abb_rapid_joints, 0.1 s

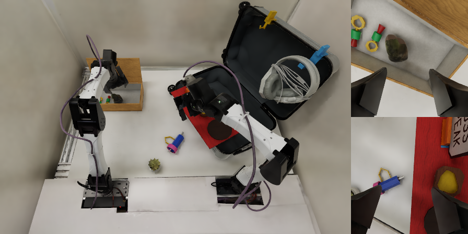R joints 41 82 80 -46 8 8, 289 -75 240, 60 34 -72, 50 -87 0, 86. L joints -2 125 116 -56 -10 -31, 501 296 130, 43 16 -89, 50 -86 9, 72. Camera -180 5 950, 52 -2 -86, -2 -100 2
T_ROB_R: MoveAbsJ [40.7,81.6,80.3,-45.6,7.6,8.3], vmax, fine, tool0;
T_ROB_R: g_MoveTo 85.6;
T_ROB_L: MoveAbsJ [-2.1,125.1,116.3,-55.9,-10.4,-31.5], vmax, fine, tool0;
T_ROB_L: g_MoveTo 72.0;

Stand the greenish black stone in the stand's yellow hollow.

T_ROB_R: MoveAbsJ [40.6,81.3,80.3,-45.5,7.4,8.2], vmax, fine, tool0;
T_ROB_R: g_MoveTo 86.5;
T_ROB_L: MoveAbsJ [-1.5,126.5,117.2,-59.2,-12.6,-32.8], vmax, fine, tool0;
T_ROB_L: g_MoveTo 73.1;
